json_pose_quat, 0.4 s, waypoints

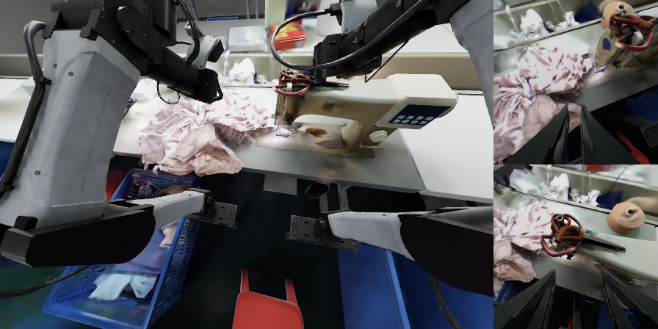R 321 -106 354, 64 20 -74, 31 -95 1, 64. L 275 171 317, 61 -22 -76, -34 -94 0, 19. Camera -58 2 558, 45 15 -88, 18 -98 -8
{"right": {"position": [0.321, -0.106, 0.354], "rotation": [0.049, -0.922, -0.148, -0.355], "gripper": 0.064}, "left": {"position": [0.275, 0.171, 0.317], "rotation": [0.061, 0.924, -0.159, 0.342], "gripper": 0.019}}

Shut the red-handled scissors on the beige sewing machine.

{"right": {"position": [0.322, -0.104, 0.358], "rotation": [0.056, -0.919, -0.150, -0.359], "gripper": 0.063}, "left": {"rotation": [0.061, 0.924, -0.160, 0.341]}}
